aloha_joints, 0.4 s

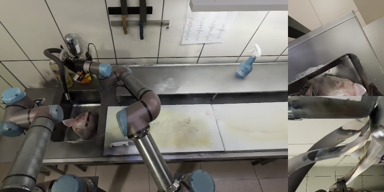R joints 120 -26 43 -190 -48 -95, 684 448 502, 31 95 -9, -3 -9 -100, 0. L joints 100 -107 126 -109 -91 39, 319 488 374, 1 -1 -100, 47 88 -1, 87. Camera -94 -32 1242, 57 -2 -82, -3 -100 0
[1.745, -1.873, 2.203, -1.908, -1.580, 0.678, 0.99, 2.088, -0.449, 0.755, -3.315, -0.846, -1.652, 0.00]

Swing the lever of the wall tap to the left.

[1.745, -1.873, 2.202, -1.908, -1.580, 0.678, 0.99, 2.066, -0.535, 0.875, -3.349, -0.822, -1.655, 0.00]
